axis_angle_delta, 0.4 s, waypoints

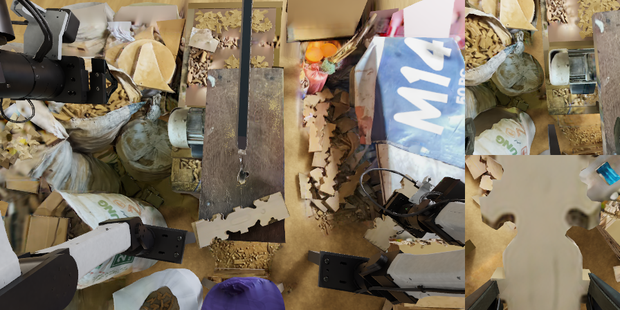R 168 -387 305, 16 -9 -98, -52 -85 0, 60. L 270 322 708, 46 3 -89, 4 -100 -1, 98. Camera 58 -2 1123, 26 11 -96, 14 -99 -7

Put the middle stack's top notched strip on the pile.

right position: 1.2 6.5 4.3; rotation: -0.02 -0.01 1.00 24.6; gripper: 3.0
left position: 0.0 0.0 0.0
